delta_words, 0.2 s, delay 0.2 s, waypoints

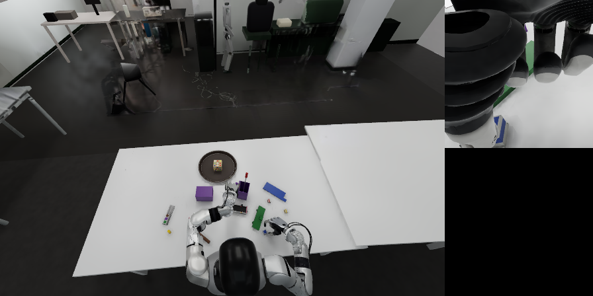R 224 1029 281, -47 87 -18, 36 0 -93, 32, tips -8 -78 132, -8 -123 131, 4 -79 86, 19 -84 84, 33 -87 74. L 46 938 446, 0 100 3, 18 -3 98, 54, tips -16 65 137, -17 132 134, -1 79 85, 14 83 83, 28 83 77. Camera 1062, -1 77 64, 100 2 0

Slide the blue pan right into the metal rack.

R right 0 tipaway 0 open 5t500499500i500501500m500500500r500500500 L right 0 tipaway 0 open 4t500500500i500499500
